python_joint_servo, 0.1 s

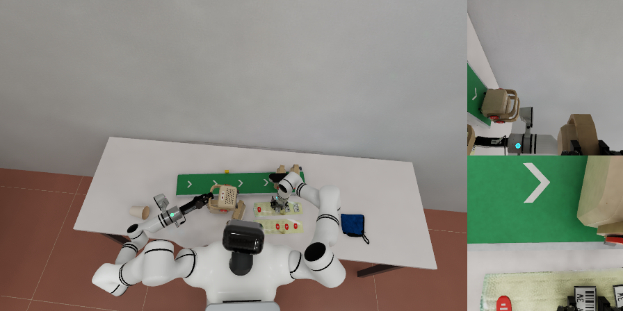R joints 57 93 -155 -57 79 56 42, 343 -197 15, 0 -1 -100, 1 -100 1, 29. L joints 11 -88 112 81 -155 -63 34, 293 128 307, 50 -87 0, 2 1 100, 22. Camera -120 2 1398, 49 2 -87, 1 -100 -2
right.servo_j([0.990, 1.632, -2.706, -0.997, 1.372, 0.977, 0.728])
right.gripper.move(0.029)
left.servo_j([0.192, -1.540, 1.956, 1.406, -2.711, -1.107, 0.596])
left.gripper.move(0.022)

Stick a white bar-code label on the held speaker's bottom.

right.servo_j([0.988, 1.632, -2.708, -1.000, 1.370, 0.973, 0.732])
right.gripper.move(0.018)
left.gripper.move(0.001)
